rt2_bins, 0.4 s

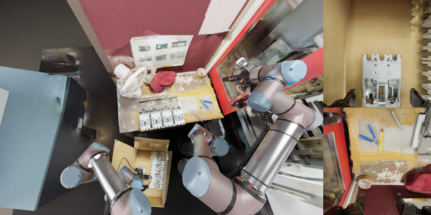R 381 -516 415, 48 0 -87, -1 100 -1, 54. L -147 125 -241, 0 0 -100, -25 -97 0, 88. Camera 76 -3 974, 31 -14 -94, -17 -98 8

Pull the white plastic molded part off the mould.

0 128 128 128 128 128 128 97 128 128 130 128 128 128 0
